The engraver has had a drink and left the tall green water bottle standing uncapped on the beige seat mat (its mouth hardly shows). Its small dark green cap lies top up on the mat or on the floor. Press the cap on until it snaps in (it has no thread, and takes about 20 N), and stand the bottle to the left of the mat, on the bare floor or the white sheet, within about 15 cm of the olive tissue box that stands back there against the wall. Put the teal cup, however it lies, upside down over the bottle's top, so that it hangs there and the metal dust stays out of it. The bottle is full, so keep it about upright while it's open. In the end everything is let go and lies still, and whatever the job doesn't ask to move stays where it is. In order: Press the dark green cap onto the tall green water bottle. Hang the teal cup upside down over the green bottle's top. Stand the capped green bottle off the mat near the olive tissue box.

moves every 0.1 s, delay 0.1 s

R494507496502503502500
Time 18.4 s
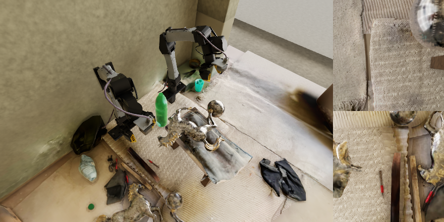C553 R475690358534588467431499427094 L569691452534589469430502428094

R487514491504507504500
R474528483508513507494
R465539477511518510494
R457546473512522511492
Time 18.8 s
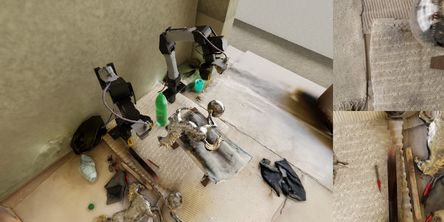C553 R468697354525592471424500435088 L569691452534589469430502428094

R454549471512524511494
R451549469510525510492
R451550470510524509495
R450550471509524508493
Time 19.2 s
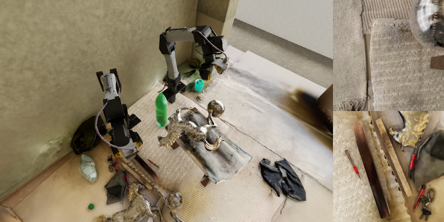C553 R452714344509597479410499457078 L569691452534589469430502428094

R450550473508523507495
R449550474506523506492
R449550475505522505494
R449550476503521504492
